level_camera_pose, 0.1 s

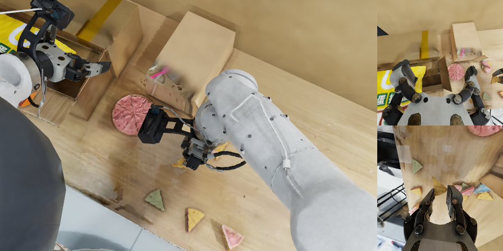R 2 894 283, -29 95 -8, 30 17 94, 29. L -207 750 467, 48 56 68, 82 0 -58, 120. Camera 965, 0 93 37, 100 0 0
R501723321471595492530517594029 L448687367548556568582500442120

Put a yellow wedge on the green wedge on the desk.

R498724319471595489515515598018
